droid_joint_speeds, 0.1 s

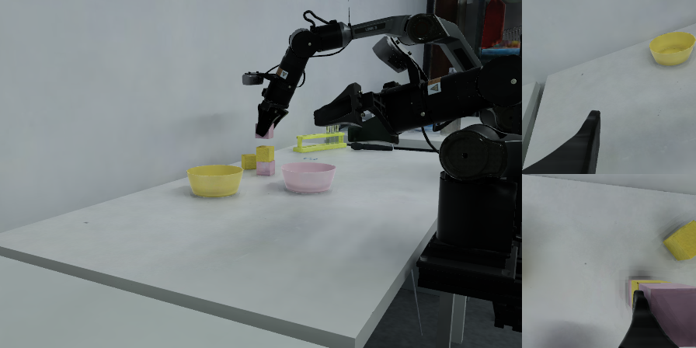R joints 29 129 -114 -12 56 25, 500 -67 111, 42 5 -91, 12 -99 0, 32. L joints -5 0 -1 4 22 13, 180 290 171, 96 -4 -28, -13 -94 -30, 100. Camera -63 967 245, 47 -86 -20, -88 -48 0

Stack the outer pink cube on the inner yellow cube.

[0.00, 0.06, -0.01, -0.01, -0.04, 0.02, 1.00, 0.00, 0.00, 0.00, 0.00, 0.00, 0.00, 0.00]
